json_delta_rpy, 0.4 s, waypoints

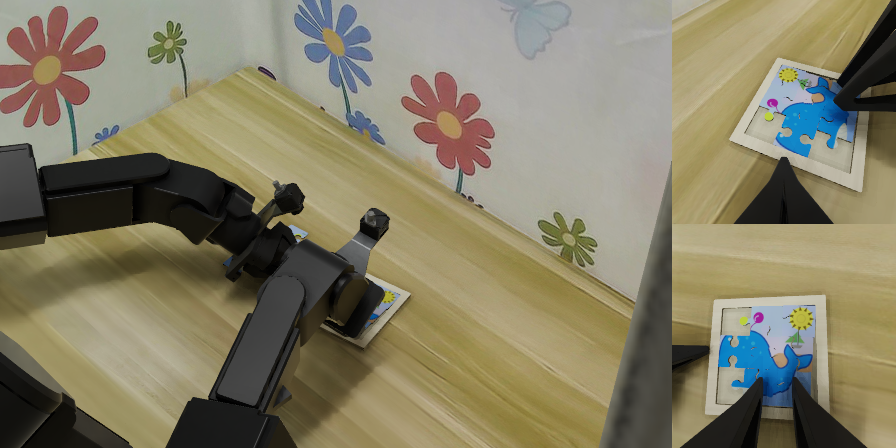R 527 -39 28, 51 24 -83, 22 -97 -15, 22. L 540 45 12, 44 -68 -59, -84 -55 0, 0. Camera -126 -697 987, 52 54 -66, 72 -69 0

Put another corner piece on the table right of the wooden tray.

{"right": {"position": {"x": 9.3, "y": -24.9, "z": 2.7}, "rotation": {"roll": -2.0, "pitch": -1.0, "yaw": -1.3}}, "left": {"position": {"x": -16.5, "y": -6.6, "z": -24.2}, "rotation": {"roll": 1.3, "pitch": 2.6, "yaw": -0.8}}}
